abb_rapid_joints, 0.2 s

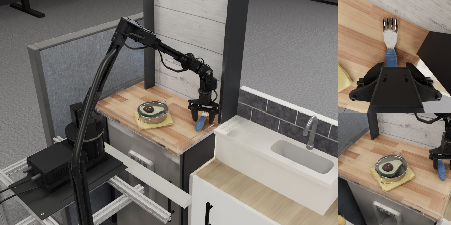R joints -17 30 5 3 54 -44, 359 -111 23, 0 -1 -100, 40 -92 1, 41. Camera -454 -722 657, 63 58 -52, 68 -73 0
MoveAbsJ [-16.8,30.5,4.9,2.6,54.3,-43.9], vmax, fine, tool0;
g_MoveTo 40.6;

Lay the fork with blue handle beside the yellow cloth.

MoveAbsJ [-16.8,31.1,5.5,3.0,53.7,-44.2], vmax, fine, tool0;
g_MoveTo 0.0;
